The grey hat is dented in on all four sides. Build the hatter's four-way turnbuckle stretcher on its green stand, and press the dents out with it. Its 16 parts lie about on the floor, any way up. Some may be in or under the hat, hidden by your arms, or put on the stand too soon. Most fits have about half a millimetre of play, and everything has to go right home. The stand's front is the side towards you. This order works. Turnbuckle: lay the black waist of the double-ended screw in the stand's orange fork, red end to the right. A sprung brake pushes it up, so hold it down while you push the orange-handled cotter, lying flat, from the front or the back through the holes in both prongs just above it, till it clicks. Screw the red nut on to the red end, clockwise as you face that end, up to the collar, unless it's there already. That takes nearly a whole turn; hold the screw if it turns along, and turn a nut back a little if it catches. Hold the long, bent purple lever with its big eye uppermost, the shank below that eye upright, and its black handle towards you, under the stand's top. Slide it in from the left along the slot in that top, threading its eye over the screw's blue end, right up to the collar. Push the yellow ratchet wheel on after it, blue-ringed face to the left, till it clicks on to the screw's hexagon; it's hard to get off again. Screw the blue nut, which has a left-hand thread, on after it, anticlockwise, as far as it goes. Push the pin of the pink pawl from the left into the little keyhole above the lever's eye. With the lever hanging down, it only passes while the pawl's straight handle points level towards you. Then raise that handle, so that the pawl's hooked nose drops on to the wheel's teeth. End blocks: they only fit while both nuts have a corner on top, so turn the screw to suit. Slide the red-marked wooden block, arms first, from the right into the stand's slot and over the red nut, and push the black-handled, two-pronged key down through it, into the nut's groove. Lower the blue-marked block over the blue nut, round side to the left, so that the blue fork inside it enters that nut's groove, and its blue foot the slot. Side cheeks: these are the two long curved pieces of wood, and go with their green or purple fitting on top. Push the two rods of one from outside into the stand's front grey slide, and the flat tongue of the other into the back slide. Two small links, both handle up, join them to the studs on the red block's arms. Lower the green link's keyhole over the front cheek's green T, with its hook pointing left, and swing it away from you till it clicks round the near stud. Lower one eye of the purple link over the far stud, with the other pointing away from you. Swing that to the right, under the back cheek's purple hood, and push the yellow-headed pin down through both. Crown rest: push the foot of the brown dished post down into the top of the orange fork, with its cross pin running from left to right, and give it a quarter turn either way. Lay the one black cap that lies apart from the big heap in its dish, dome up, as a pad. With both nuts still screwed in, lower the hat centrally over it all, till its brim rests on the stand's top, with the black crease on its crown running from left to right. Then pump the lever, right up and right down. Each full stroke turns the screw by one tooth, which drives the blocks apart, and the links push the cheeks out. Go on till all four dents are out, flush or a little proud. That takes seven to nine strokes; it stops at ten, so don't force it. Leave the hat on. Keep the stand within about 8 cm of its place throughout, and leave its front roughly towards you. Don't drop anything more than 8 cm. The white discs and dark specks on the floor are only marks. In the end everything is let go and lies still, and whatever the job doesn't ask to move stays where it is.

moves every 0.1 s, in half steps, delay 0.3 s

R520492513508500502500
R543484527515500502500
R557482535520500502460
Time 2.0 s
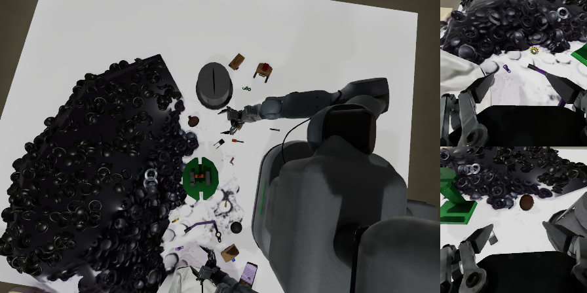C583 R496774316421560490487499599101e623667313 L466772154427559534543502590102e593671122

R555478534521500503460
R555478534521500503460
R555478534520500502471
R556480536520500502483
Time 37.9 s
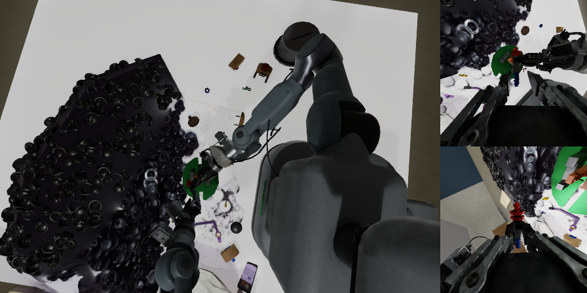C583 R470718237431537437553585492014e582662346 L473709231502587549569463562035e481595118

L496520509e485500521
L495516508e486498519
L496514505
L497514507
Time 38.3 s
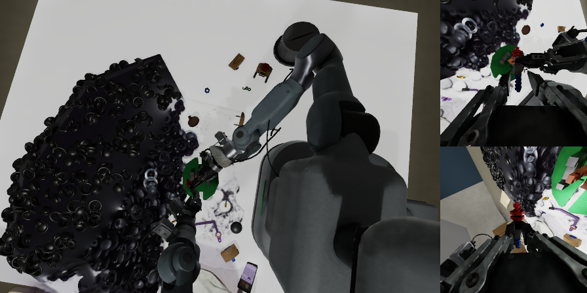C583 R470718237431537437553585492014e582662346 L473714233502587549569463562035e479597120

L498514508
L497514507
L495508503499500503465
L494502502499500503465
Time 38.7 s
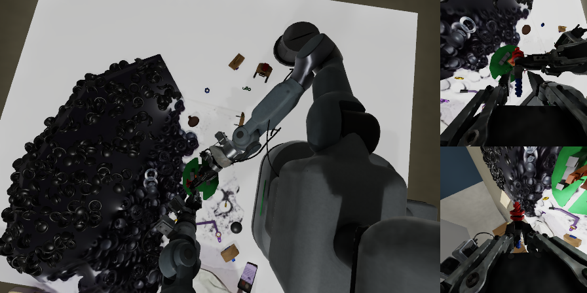C583 R470718237431537437553585492014e582662346 L473716234502587549569463562035e477598123

L497500502500502500477
L498500501500502500482
L498500501501500502482
L498500501501500502482
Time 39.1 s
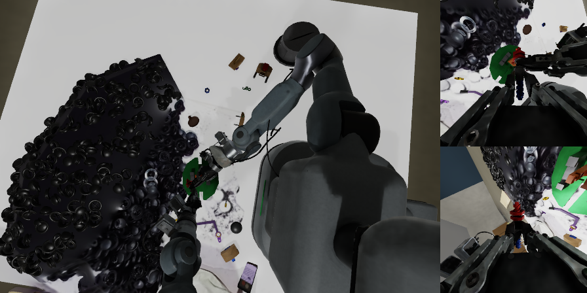C583 R470718237431537437553585492014e582662346 L473718235502587549569464563018e476598124

hold
hold
hold
hold
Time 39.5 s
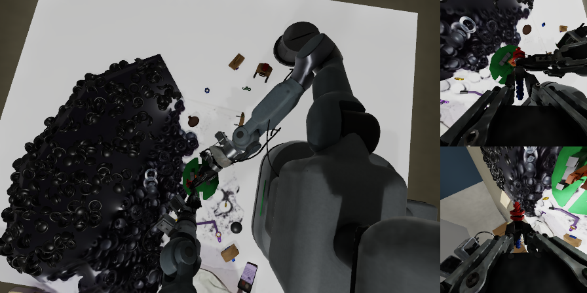C583 R470718237431537437553585492014e582662346 L473718235502587549569464562018e476598124

R500500500500500500514
R500500500500500500509
R500500500500500500506
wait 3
R513496513
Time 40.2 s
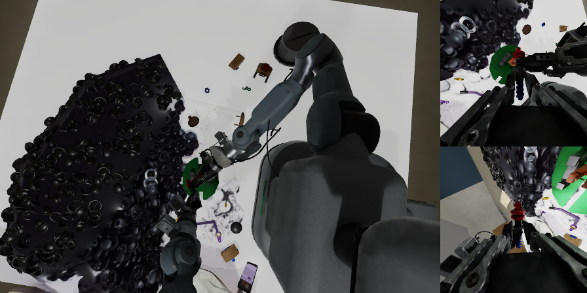C583 R470717236431537437553585492022e582661346 L473718235502587549569464562018e476599124

R521490522
R526490522
R517492513
R514494510
R514494510
R514494510
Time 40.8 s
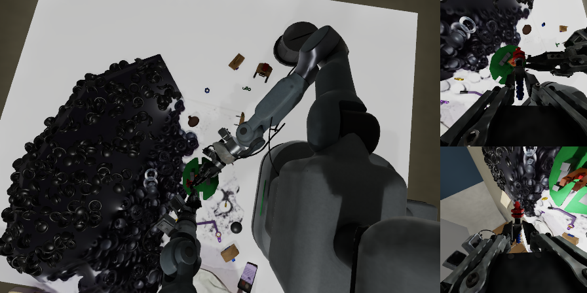C583 R473716240431537437552585492022e584656349 L473718235502587549569464562018e476599124

R513496509e514488503
R510496508e514490500
R510496508
R510496508
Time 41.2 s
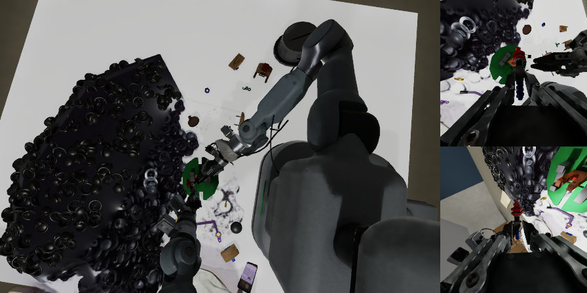C583 R476714242431536437552585492022e585652351 L473718235502587549569464562018e476599124

R508496505
R506500501
hold
hold
